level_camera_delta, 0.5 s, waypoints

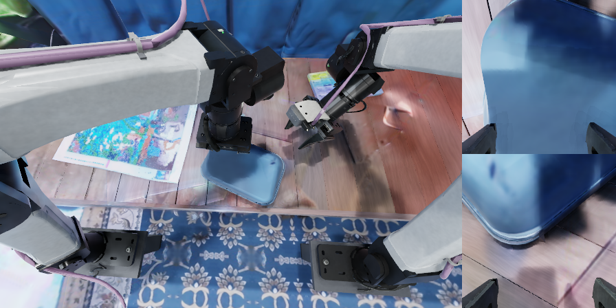R 160 445 224, -56 78 -28, -43 2 90, 60. L -23 408 177, -3 100 -2, 99 3 -13, 57. Camera 529, -2 93 37, 100 2 0

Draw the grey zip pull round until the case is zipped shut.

R519502488496499488499 L468455491501501498501
